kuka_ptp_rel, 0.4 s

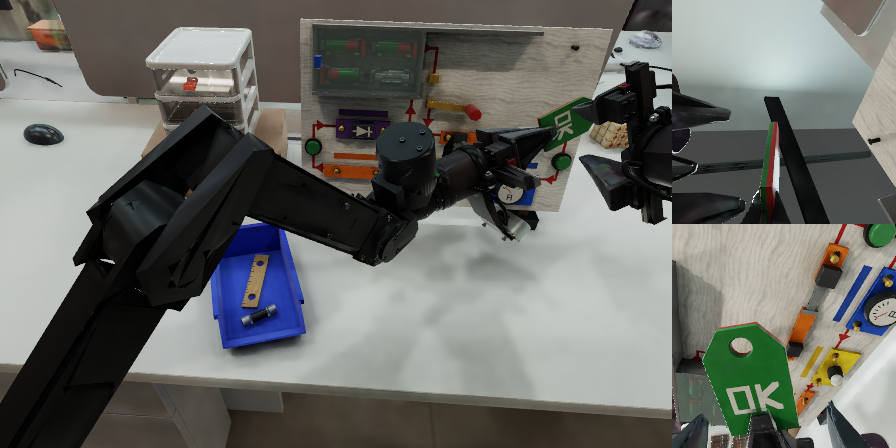R joints 7 70 49 0 -10 67, 402 -232 243, 90 26 -35, -23 -39 -89, 59. L joints -44 137 94 63 23 154, 423 -195 231, 36 -89 29, 91 27 -32, 5. Camera -30 33 483, 74 3 -67, 5 -100 1

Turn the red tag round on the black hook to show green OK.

R: PTP_REL {A1 0.67, A2 3.17, A3 2.13, A4 0.69, A5 0.95, A6 -0.90}
R: GRIP(60.4)
L: GRIP(0.0)
